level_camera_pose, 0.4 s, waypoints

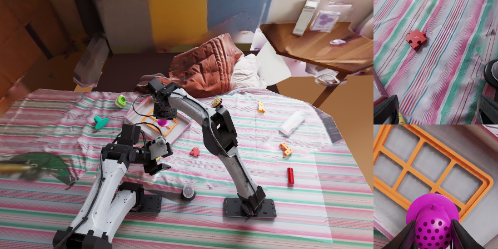R -122 743 541, -20 95 24, 98 20 2, 30. L -95 700 308, 66 72 23, 28 5 -96, 70. Camera 842, -1 83 56, 100 2 0
R469686385480595524598520502030 L476675327566572523528505404070

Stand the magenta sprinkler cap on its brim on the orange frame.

R475696391502592540600498500015 L490679302535593512533500406070
